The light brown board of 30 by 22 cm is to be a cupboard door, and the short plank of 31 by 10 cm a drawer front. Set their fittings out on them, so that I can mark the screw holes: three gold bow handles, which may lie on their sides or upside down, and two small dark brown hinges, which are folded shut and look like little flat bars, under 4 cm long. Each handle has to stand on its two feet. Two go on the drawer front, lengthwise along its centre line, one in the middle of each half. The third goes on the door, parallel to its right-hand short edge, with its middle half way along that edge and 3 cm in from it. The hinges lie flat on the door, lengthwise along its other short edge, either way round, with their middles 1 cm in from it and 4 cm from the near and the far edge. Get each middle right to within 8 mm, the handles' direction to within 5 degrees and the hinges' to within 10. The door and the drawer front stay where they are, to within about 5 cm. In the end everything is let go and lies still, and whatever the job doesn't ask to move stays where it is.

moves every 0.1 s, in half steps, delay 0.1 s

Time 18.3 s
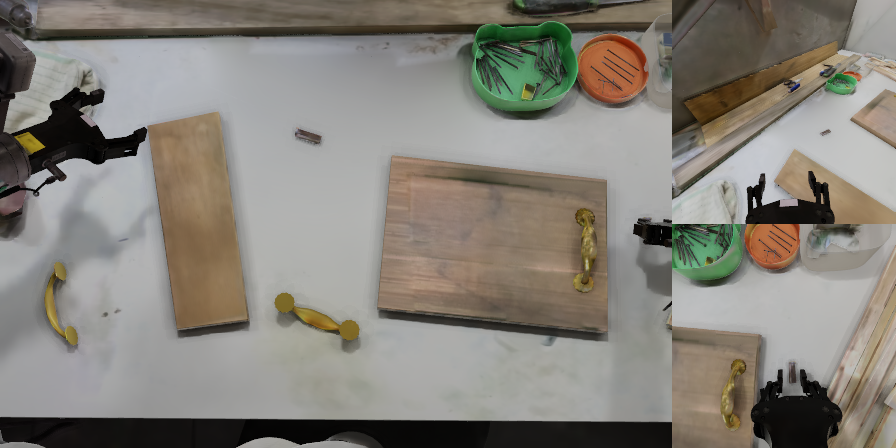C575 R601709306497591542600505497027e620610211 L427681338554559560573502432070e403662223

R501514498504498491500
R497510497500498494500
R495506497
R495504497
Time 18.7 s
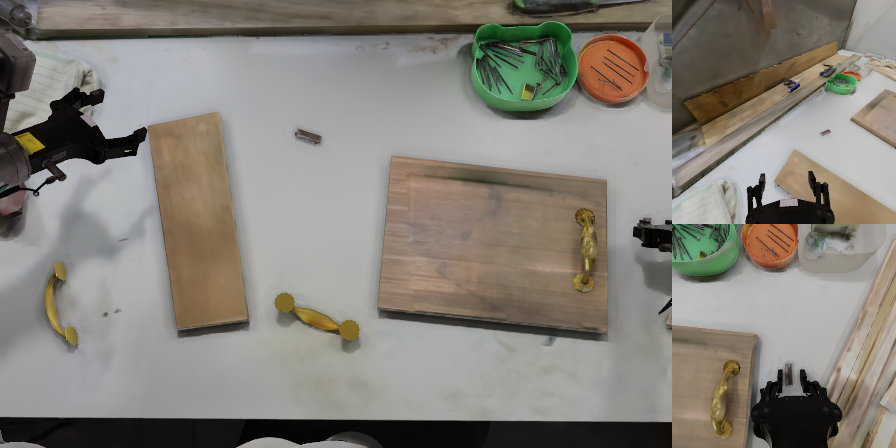C575 R602711306501590544600500498027e620610212 L427681338554559560573502432070e403662223

R495504497
R495504497
R495504497
R497504497
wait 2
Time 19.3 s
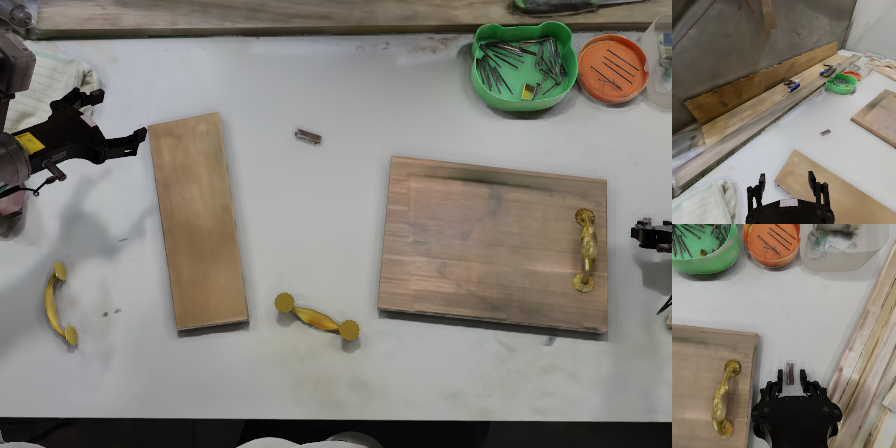C575 R601711306501590544600500498027e620611212 L427681338554559560573502432070e403662223

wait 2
R499502504
R500506506
R500508508500504500500
R502506506
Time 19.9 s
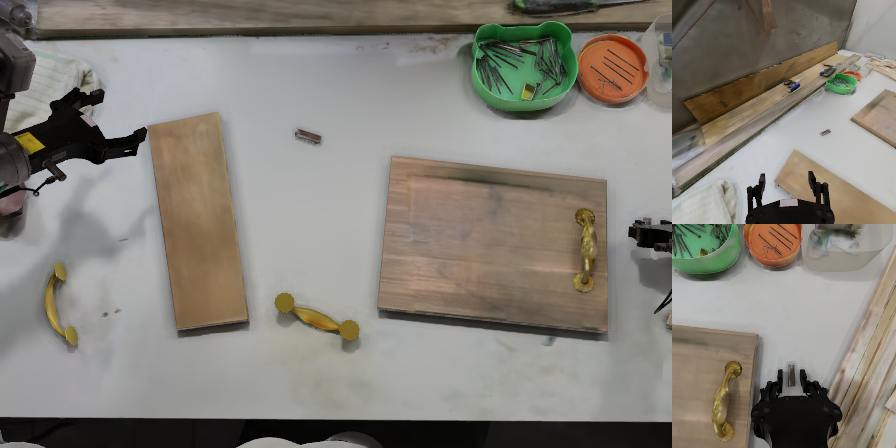C575 R601712307501590543600500498027e620611213 L427681338554559560573502432070e403662223

R501504504
R503506503
R501506502
R501504502
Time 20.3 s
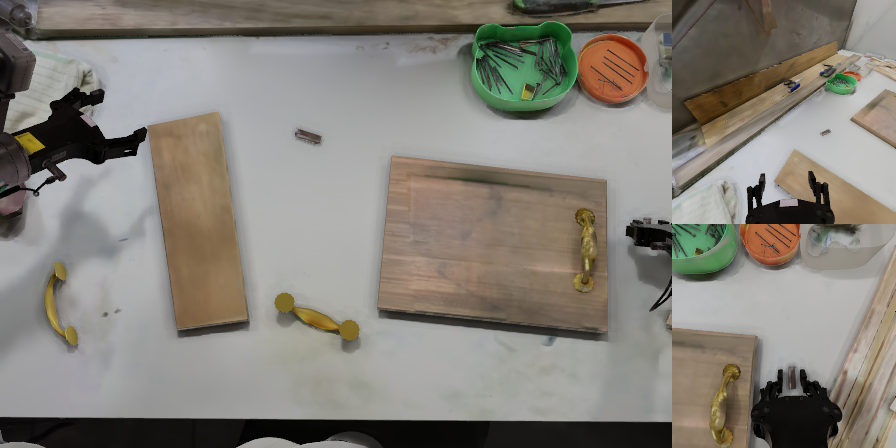C575 R601713307502590543600500497027e620612214 L427681338554559560573502432070e403662223

R502504501
R504504501
R502506501
R502504501
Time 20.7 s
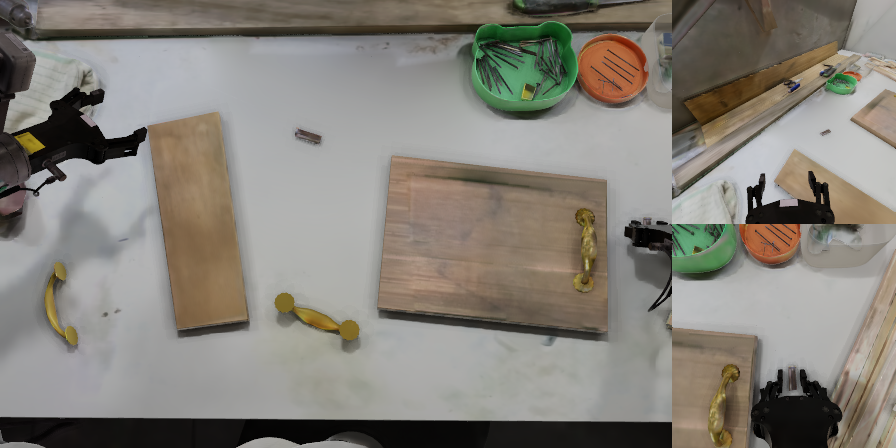C575 R601714307502590543600500497027e620612214 L427681338554559560573502432070e403662223

R502504501
R502506499
R500500500
R500500500
